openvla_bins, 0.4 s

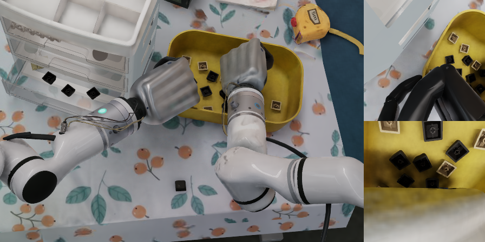R 131 -63 992, 21 34 92, -25 -89 38, 29, tips -11 97 114, -27 123 138, -27 80 81, -39 88 64, -56 85 55. L -27 -51 925, -6 3 100, 93 -36 7, 2, tips 2 100 106, 23 107 136, 24 80 83, 37 88 66, 53 88 56. Camera 866, 11 -41 -90

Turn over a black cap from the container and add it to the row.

127 128 129 129 128 130 56 128 128 128 128 127 128 128 128 128 128 128 128 128 128 128 128 128 128 128 128 128 0 128 128 128 128 128 128 128 128 128 128 128 128 128 128 128
